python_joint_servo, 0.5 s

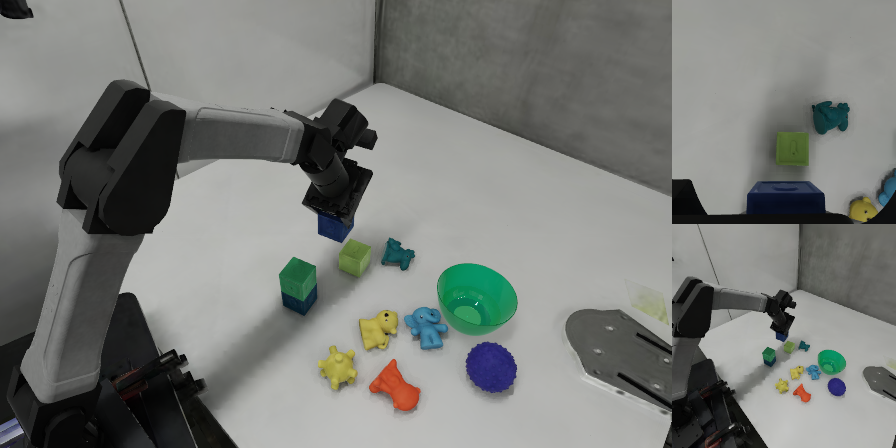R joints 2 126 99 -31 -8 -11, 513 31 188, 52 15 -84, 27 -96 -1, 47. Camera 93 -361 718, 53 50 -69, 68 -73 0
arm.servo_j([0.032, 2.198, 1.725, -0.535, -0.137, -0.196])
arm.gripper.move(0.047)

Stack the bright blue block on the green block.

arm.servo_j([0.073, 1.840, 1.418, -0.577, -0.108, -0.150])
arm.gripper.move(0.002)
